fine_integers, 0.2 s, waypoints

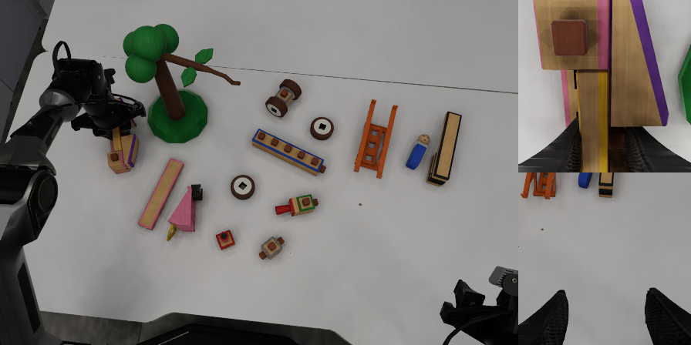R 198 -323 261, 60 -4 -80, -9 -100 -1, 49. L 459 338 39, 0 0 -100, 37 -93 0, 27. Camera 108 -23 870, 34 5 -94, 15 -99 0
19803,-32334,26140,29609,-1354,9846,4918,45934,33799,3895,30845,5925,-12,2651

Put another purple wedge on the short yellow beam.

19793,-32343,26099,29683,-1295,9721,4940,45446,33727,2378,30821,5951,-502,1830
